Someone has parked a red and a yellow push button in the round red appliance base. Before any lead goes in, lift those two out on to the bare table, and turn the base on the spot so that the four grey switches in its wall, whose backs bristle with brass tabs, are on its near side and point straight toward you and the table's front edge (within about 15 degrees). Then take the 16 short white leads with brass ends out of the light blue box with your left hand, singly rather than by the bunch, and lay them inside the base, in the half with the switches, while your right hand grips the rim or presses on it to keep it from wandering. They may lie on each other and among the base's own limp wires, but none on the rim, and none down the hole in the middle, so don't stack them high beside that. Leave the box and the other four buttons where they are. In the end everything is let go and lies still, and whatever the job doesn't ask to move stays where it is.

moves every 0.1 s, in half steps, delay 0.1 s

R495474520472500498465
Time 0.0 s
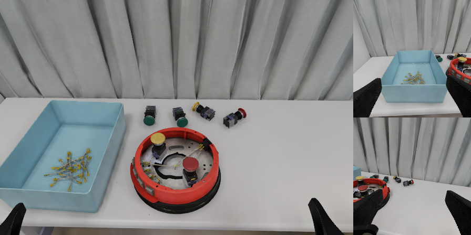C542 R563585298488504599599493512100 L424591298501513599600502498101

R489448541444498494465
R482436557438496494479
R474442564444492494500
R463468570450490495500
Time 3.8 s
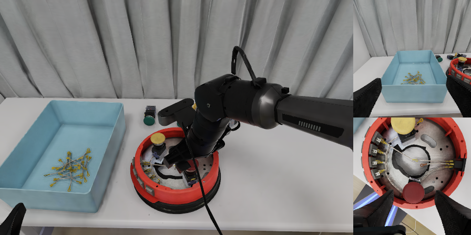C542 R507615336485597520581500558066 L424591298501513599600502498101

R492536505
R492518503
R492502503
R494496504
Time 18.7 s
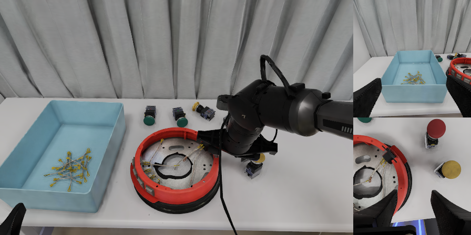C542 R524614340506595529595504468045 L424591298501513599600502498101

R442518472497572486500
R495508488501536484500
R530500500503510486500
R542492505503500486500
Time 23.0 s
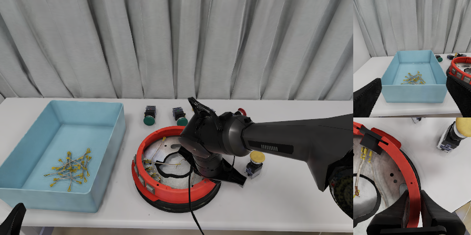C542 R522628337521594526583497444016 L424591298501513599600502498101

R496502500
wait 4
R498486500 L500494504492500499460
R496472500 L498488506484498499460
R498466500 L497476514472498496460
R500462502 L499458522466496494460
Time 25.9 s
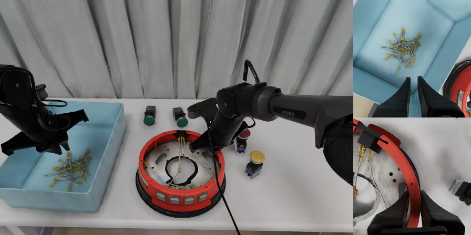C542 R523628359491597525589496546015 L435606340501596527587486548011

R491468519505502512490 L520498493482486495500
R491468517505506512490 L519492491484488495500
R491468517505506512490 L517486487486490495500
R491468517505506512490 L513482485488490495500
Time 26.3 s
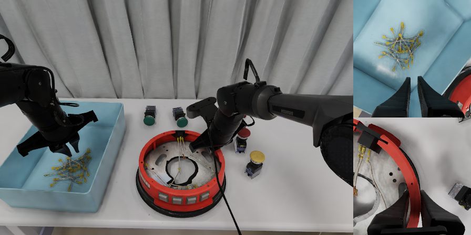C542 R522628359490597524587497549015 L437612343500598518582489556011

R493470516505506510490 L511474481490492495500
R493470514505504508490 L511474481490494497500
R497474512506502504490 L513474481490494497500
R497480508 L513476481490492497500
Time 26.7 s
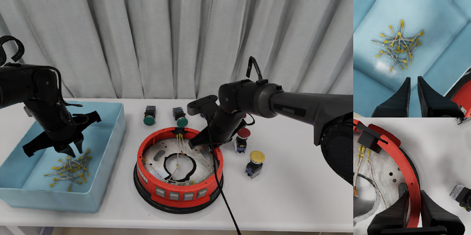C542 R521627360487596524588500547015 L438614344500599515581491558011

R500484506 L511474479492494497500
R500490504 L508468476492496497500
R500494502 L506464474494496498500
L506460474496498498500
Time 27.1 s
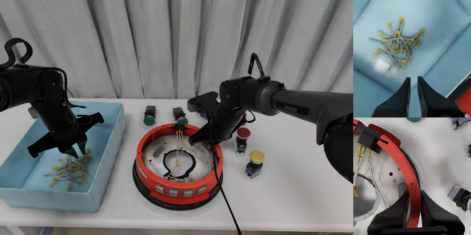C542 R521625361487596526589500546015 L439616345500599513580492560011

L506460474
L506460474
L505464478
L503474482
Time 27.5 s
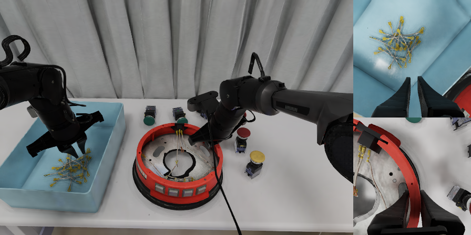C542 R521625361486596526589500546015 L440613344501599513579492560011

L501486488
L500496494
hold
hold
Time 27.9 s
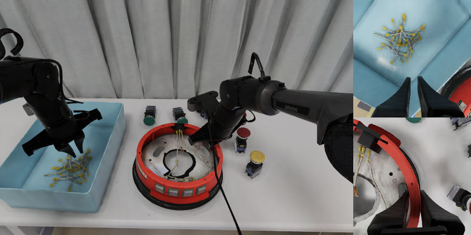C542 R521625361486596526589500546015 L440611342501599512579492561011

hold
R498500502
R494500504
R492500505
R490502505
R492516501
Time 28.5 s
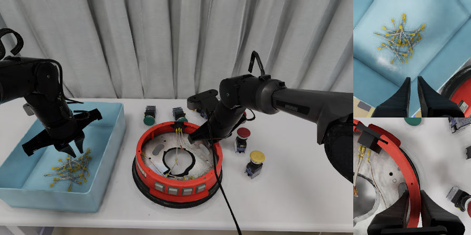C542 R521624362486595527589500546015 L440611342501599512579492561011

R494530498498500496490
R494540496500500494490
R494544498502500494490
R494534496
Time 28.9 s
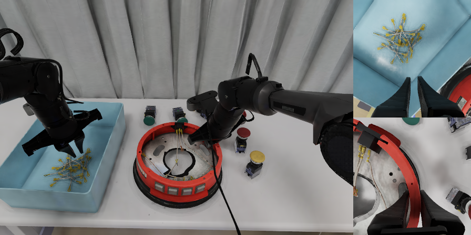C542 R521627363488595528589498546015 L440611342501599512579492561011

R494522496
R494512496500498498514
R494512498
R496512498
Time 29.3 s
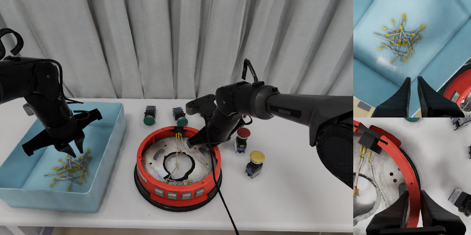C542 R521627363488595529589497545022 L440611342501599512579492561011

R499522492496498496491
R501530486492496495490
R501530486492496495494
R503528488494496496500
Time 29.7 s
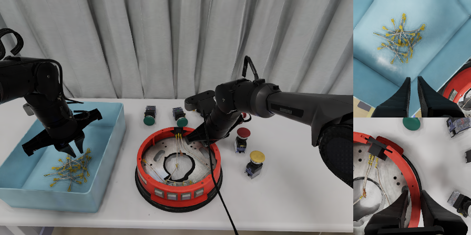C542 R519626364487594531589497545019 L440611342501599512579492561011

R505528490494498496500
R505526490494498496500
R505524490494500498493
R505518490494500498493
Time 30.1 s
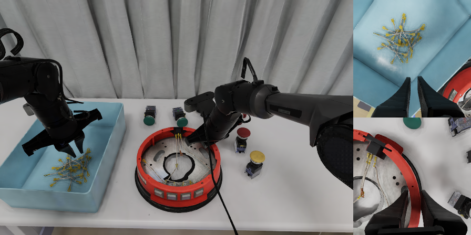C542 R520627364488594531589497546019 L440611342501599512579492561011

R503512490496500498494
R503512492496502498504
R503512492
R503512492
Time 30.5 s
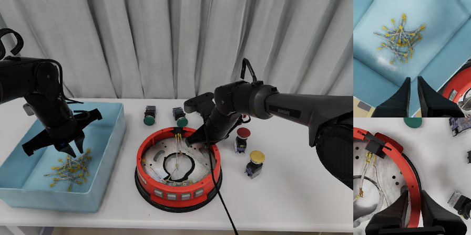C542 R520627364488594531588496547018 L440611342501599512579492561011

R503512492
R503512492
R503510492
R503512492
R503512492
R503510492
R503512492
R503512492 L478504503498548506505
R503512492 L456508505497596514500
R503512492 L441514508495634518500
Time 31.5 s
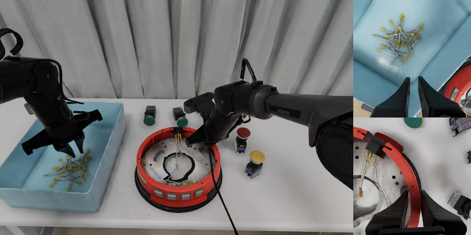C542 R520627364488594531588496547018 L438611342501599511590494543015

R503512492 L437520510495646520500
R503510492 L441524508495644518500
R503512492 L445524509495638516500
R503512492 L445524509495632514500
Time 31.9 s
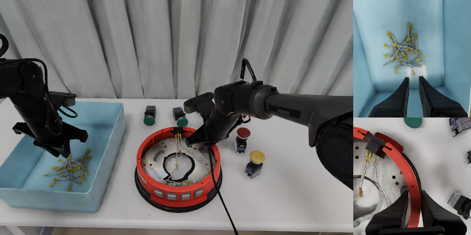C542 R520627364488594531588496547018 L430614343500600507597502474015

R503510492 L445524509495630512500
R503510492 L443524508493630510500
R503512492 L443522510493628510500
R503510492 L449524509494622508500
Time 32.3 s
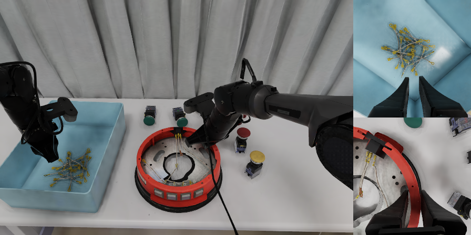C542 R520627364488594531588496547018 L422618344500600504555504416015

R503510492 L454526505494616508500
R503512492 L462544502492556503500
R503512492 L468562502490500499500
R503510492 L482566503494478500500
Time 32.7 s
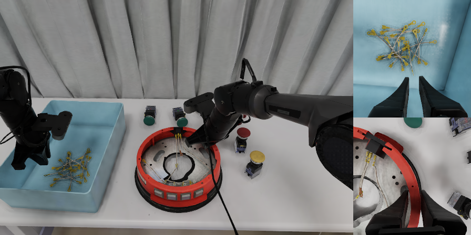C542 R520627364488594531588496547018 L415625344500600499508499400015

R503510492 L494562502498482500500
R503512492 L500538498500492500500
R503512492 L498522494
R503512492 L499508492
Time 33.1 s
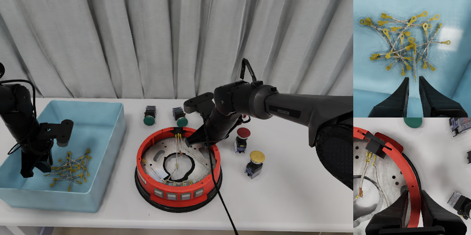C542 R520627364488594531588496547018 L414632346500600500516500401015

R503512492 L499506492
R503512492 L499504492
R503512492 L499504492
R503512492 L498504494
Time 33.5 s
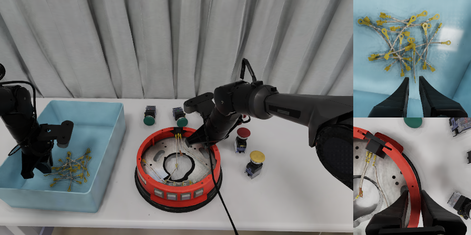C542 R520627364488594531588496547018 L414633345500600500516500401015

R503510492 L498502496
R503512492
R503512492
R503512492
R503510492 L496506494
R503512492 L491514487
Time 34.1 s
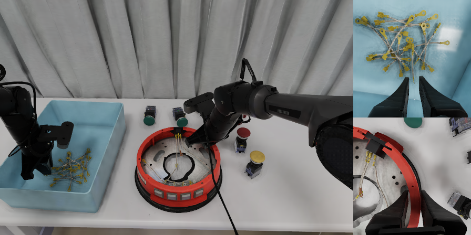C542 R520627364488594531588496547018 L414633345500600499516499401015

R503512492 L494526494
R503510492 L498532504
R503512492 L499530508
R503512492 L500528504
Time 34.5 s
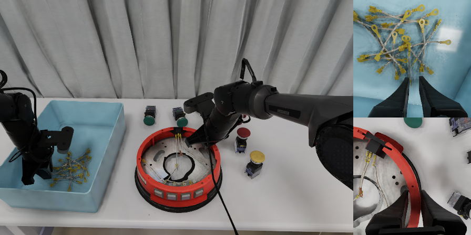C542 R520627364488594531588496547018 L414637344500600499517499401015

R503510492 L500522502
R503510492 L500518502
R503512492 L500516498
R503512492 L500516498
R503510492 L500516498
R503512492 L500516498
R503512492 L500516498
R503510492 L500516498
R503510492 L500516498
R503512492 L500516498
R503512492 L500512498498500500485
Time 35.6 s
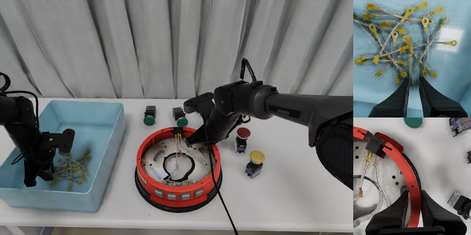C542 R520627364488594531588496547018 L414639344500600499517499401015

R503512492 L500510498498500500485
R503512492 L500510498
R503510492 L500510498
R503510492 L500440498
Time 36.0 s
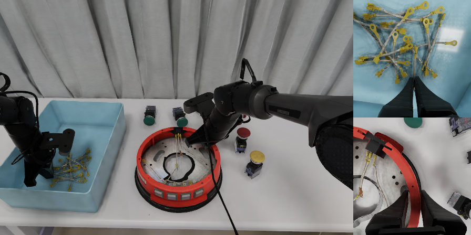C542 R520627364488594531588496547018 L414639344500600499517500401002

R505512492 L500372498
R505512492 L500362500502452498499
R503512492 L500380504510402497499
R503510492 L530420498510366495499
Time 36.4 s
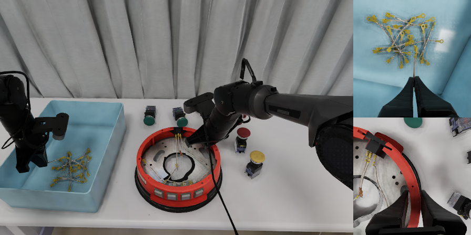C542 R520627364488594531588496547018 L413622344499600500536500407002

R505510492 L560436496511352491499
R503510492 L584456495511350487499
R503512492 L599476492511350485499
R503512492 L597482494511356483499
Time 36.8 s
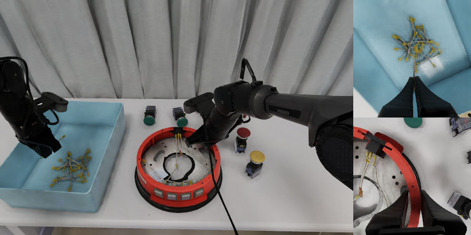C542 R520627364488594531588496547018 L422615344500600505589502455002

R505512492 L590478498511362483499
R503512492 L586474501513370481499
R503510492 L584472501511374479499
R505510492 L566476502511402483499
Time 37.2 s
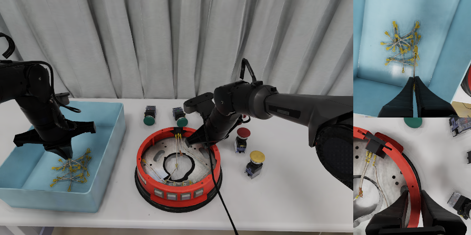C542 R520627364488594531588496547018 L436613342501600509595496531002

R503510492 L548480505509428487499
R505512492 L522488507506468494499
R505512492 L503492508506496498499
R503510492 L497494510506508500499
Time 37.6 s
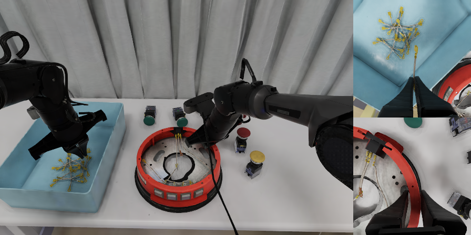C542 R520627364488594531588495547018 L443611341502599512576490564002

R505512492 L497494510506508502499
R505512492 L499492510506504500499
R503510492 L499492510
R503510492 L499492510
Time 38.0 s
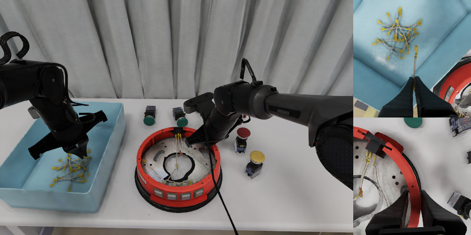C542 R520627364488594531588495547018 L443612341502599512578490562002

R505512492 L499492510
R503510492 L499494508
R505512492 L500494506
R505512492 L498496504
R505510492 L498498504
